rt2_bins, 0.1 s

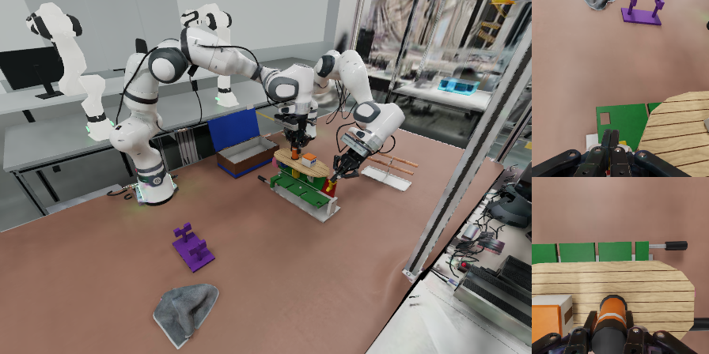R 387 5 244, 1 0 -100, -100 -7 -1, 31. L 601 11 197, -22 -63 -74, -97 10 20, 0. Camera 1050 -716 775, -63 52 -58, 64 77 0

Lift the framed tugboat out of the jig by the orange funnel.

0 128 128 128 128 128 128 201 128 128 128 128 128 128 255
